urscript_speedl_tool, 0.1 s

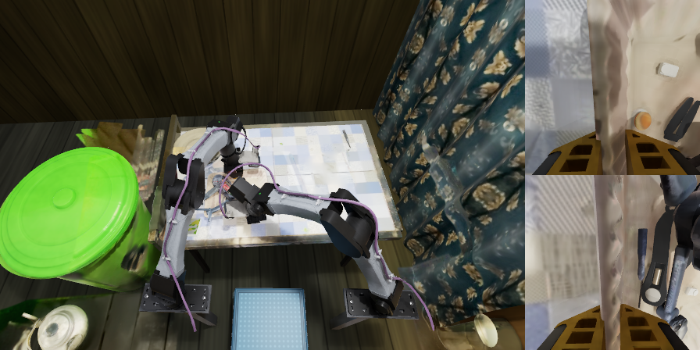R -51 898 434, -18 92 35, -13 -38 92, 6. L -103 893 587, 20 98 -5, 10 -7 -99, 12. Camera 926, -1 84 54, 100 1 0

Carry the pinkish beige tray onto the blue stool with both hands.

speedl(in_tool([0.000, 0.000, 0.000, 0.00, 0.00, 0.00]), a=5) # right
rq_move(255) # right
speedl(in_tool([-0.002, -0.003, 0.019, -0.02, -0.01, 0.06]), a=5) # left
rq_move(242) # left
